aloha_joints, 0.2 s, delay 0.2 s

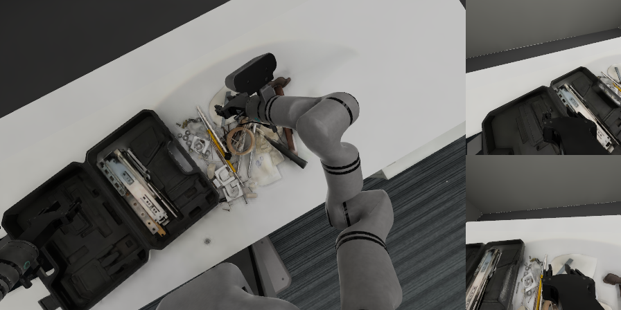R joints 15 102 -70 -102 -131 -88 175, 413 -270 131, 53 29 -80, 20 -96 -21, 41. L joints -27 -113 76 123 150 114 -185, 371 203 161, 47 -16 -87, -33 -94 0, 49. Camera 246 -192 706, 6 -5 -100, -49 -87 1
[-0.477, -1.964, 1.327, 2.142, 2.626, 1.995, -3.224, 0.77, 0.268, 1.787, -1.227, -1.773, -2.290, -1.539, 3.055, 0.63]

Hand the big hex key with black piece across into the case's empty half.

[-0.666, -1.956, 1.509, 2.010, 2.610, 2.077, -3.444, 0.67, 0.503, 1.733, -1.281, -1.485, -2.299, -1.664, 3.145, 0.49]
